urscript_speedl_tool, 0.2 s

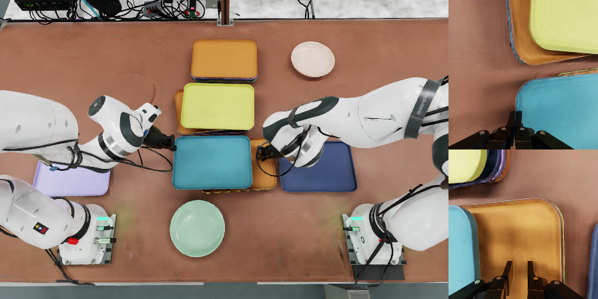R 139 1005 352, -44 90 0, 90 44 1, 22. L -205 965 379, 44 90 1, 90 -44 2, 4. Camera 1043, -1 93 36, 100 1 0

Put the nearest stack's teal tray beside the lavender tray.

speedl(in_tool([0.002, -0.001, 0.001, 0.00, 0.00, 0.00]), a=5) # right
rq_move(192) # right
speedl(in_tool([0.000, -0.012, -0.038, 0.00, 0.00, 0.00]), a=5) # left
rq_move(255) # left
